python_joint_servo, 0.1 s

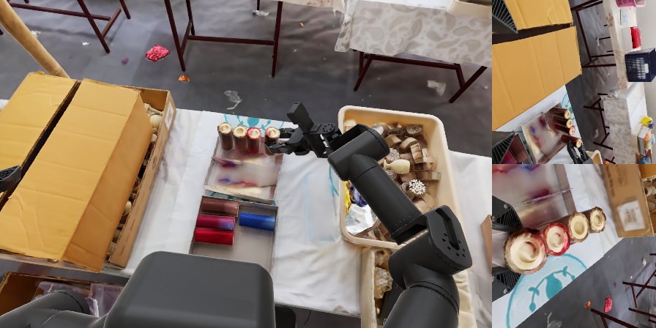R joints -62 -34 69 -74 -41 30 37, 607 -39 107, 28 68 -68, 93 -38 0, 43. L joints 64 49 120 -135 84 76 -42, 266 435 446, 75 -32 -58, -39 -92 1, 108. Camera 99 -52 923, 44 9 -89, 20 -98 0
right.servo_j([-1.085, -0.595, 1.196, -1.291, -0.722, 0.525, 0.639])
right.gripper.move(0.043)
left.servo_j([1.119, 0.853, 2.101, -2.363, 1.467, 1.319, -0.738])
left.gripper.move(0.108)

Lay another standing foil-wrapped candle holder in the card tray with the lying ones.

right.servo_j([-1.089, -0.607, 1.183, -1.323, -0.728, 0.541, 0.635])
right.gripper.move(0.026)
